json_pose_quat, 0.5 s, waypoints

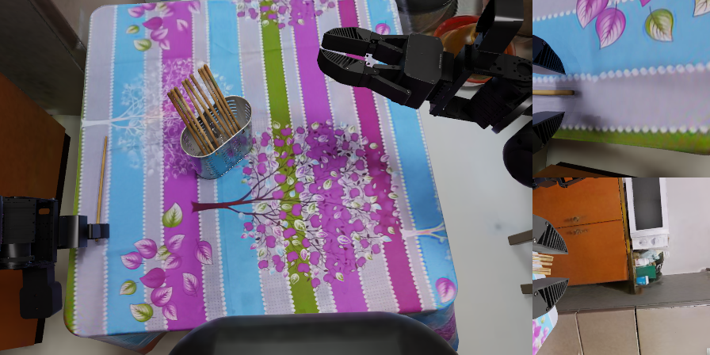R 462 -104 336, 35 94 2, 93 -34 -11, 25. L 307 342 26, 18 -1 -98, 4 100 0, 39. Camera 151 10 769, 30 -3 -95, -9 -100 0
{"right": {"position": [0.462, -0.104, 0.336], "rotation": [0.439, -0.597, -0.368, -0.561], "gripper": 0.025}, "left": {"position": [0.307, 0.342, 0.026], "rotation": [0.088, 0.020, 0.996, -0.004], "gripper": 0.039}}

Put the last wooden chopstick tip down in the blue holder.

{"right": {"gripper": 0.026}, "left": {"position": [0.306, 0.343, 0.012], "rotation": [0.088, 0.019, 0.996, -0.004], "gripper": 0.024}}
